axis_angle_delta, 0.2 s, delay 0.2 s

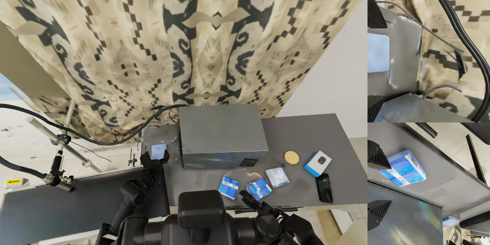R 171 -278 118, 65 49 -58, 47 35 81, 55. L 474 196 126, 85 -10 -52, -3 -99 14, 108. Camera 6 36 1298, 49 -1 -87, -7 -100 -2

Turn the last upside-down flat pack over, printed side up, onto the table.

right position: -0.1 -0.1 -0.1; rotation: -0.74 0.68 -0.03 0.3; gripper: 5.6
left position: 1.4 1.5 0.2; rotation: 0.80 0.60 -0.02 10.0
